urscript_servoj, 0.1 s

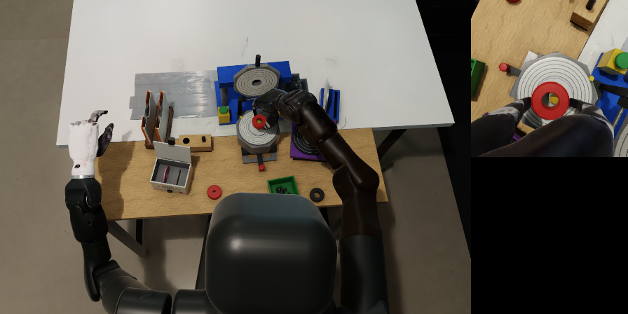R joints -76 -18 46 36 -30 3 55, 555 -14 130, -17 21 -96, 83 56 -2, 43, tips -19 78 183, -19 136 191, -27 87 128, -44 92 126, -64 97 121. L joints -16 31 25 -12 38 -2 -16, 479 395 241, 83 -35 -44, 54 25 80, 30, tips -2 101 164, -4 155 169, 13 111 115, 30 104 112, 46 110 111. Camera -16 42 1180, 40 1 -92, 5 -100 1
servoj([-1.3188, -0.3076, 0.8054, 0.6245, -0.5200, 0.0462, 0.9676]) # right
rq_move(148) # right
set_thumb([-0.019, 0.078, 0.183]) # right
set_index([-0.019, 0.136, 0.191]) # right
set_middle([-0.027, 0.087, 0.128]) # right
set_ring([-0.044, 0.092, 0.126]) # right
set_little([-0.064, 0.097, 0.121]) # right
servoj([-0.2741, 0.5455, 0.4375, -0.2129, 0.6648, -0.0346, -0.2802]) # left
rq_move(171) # left
set_thumb([-0.002, 0.101, 0.164]) # left
set_index([-0.004, 0.155, 0.169]) # left
set_middle([0.013, 0.111, 0.115]) # left
set_ring([0.030, 0.104, 0.112]) # left
set_little([0.046, 0.110, 0.111]) # left

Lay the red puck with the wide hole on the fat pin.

servoj([-1.3208, -0.2979, 0.8071, 0.6652, -0.5218, 0.0206, 0.9460]) # right
rq_move(255) # right
rq_move(159) # left
set_thumb([-0.002, 0.102, 0.164]) # left
set_index([-0.004, 0.154, 0.169]) # left
